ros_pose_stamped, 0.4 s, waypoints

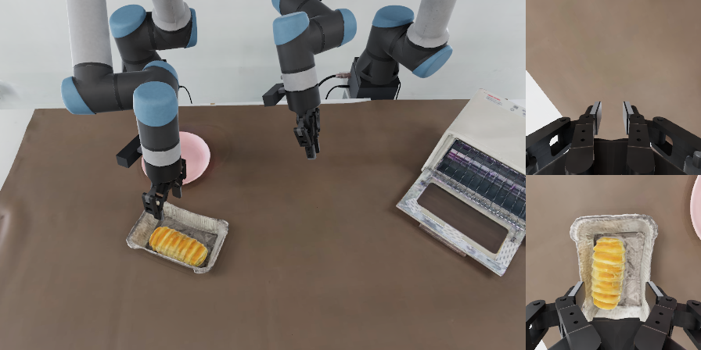R 614 -233 149, 19 -9 -98, -90 39 -21, 68. L 499 110 202, 47 22 -86, -84 40 -36, 26. Camera 1055 -31 905, -57 2 -82, 3 100 1
right_pose: {position: {x: 0.6141, y: -0.2326, z: 0.1490}, orientation: {x: -0.545, y: 0.832, z: -0.090, w: 0.054}}
right_gripper: {position: 0.0680}
left_pose: {position: {x: 0.4990, y: 0.1096, z: 0.2019}, orientation: {x: -0.547, y: 0.793, z: -0.045, w: 0.264}}
left_gripper: {position: 0.0263}

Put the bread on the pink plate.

right_pose: {position: {x: 0.6479, y: -0.2222, z: 0.0864}, orientation: {x: -0.516, y: 0.849, z: -0.096, w: 0.060}}
left_pose: {position: {x: 0.4989, y: 0.1126, z: 0.2036}, orientation: {x: -0.548, y: 0.793, z: -0.048, w: 0.264}}
left_gripper: {position: 0.0261}
